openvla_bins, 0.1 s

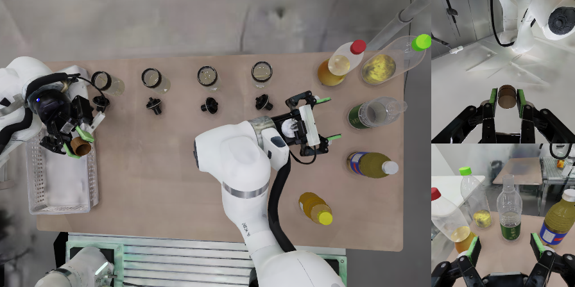R 283 -62 648, 94 -25 21, 26 96 -3, 82. L -274 3 545, 65 59 -48, 64 -76 -7, 33. Camera 852, -14 -1 -99

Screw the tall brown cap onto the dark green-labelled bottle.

132 128 132 128 132 129 255 128 128 128 128 128 128 0
